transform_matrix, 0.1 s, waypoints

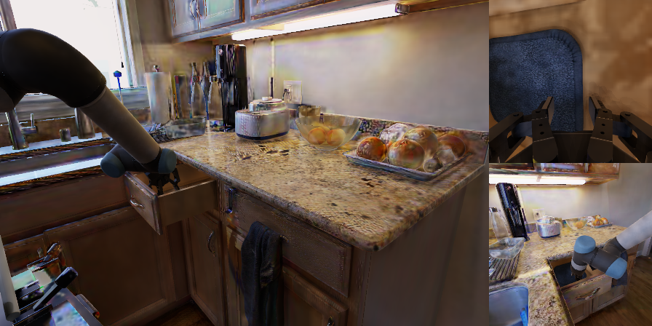R 671 403 -135, 39 -9 -92, -90 19 -40, 44. Camera 94 -483 316, 71 63 -31, 65 -76 -4
matrix: -0.204 -0.898 0.390 0.671 -0.979 0.185 -0.087 0.403 0.005 -0.400 -0.917 -0.135; gripper: 0.044

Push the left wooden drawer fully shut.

matrix: -0.198 -0.893 0.403 0.673 -0.980 0.180 -0.084 0.403 0.003 -0.412 -0.911 -0.133
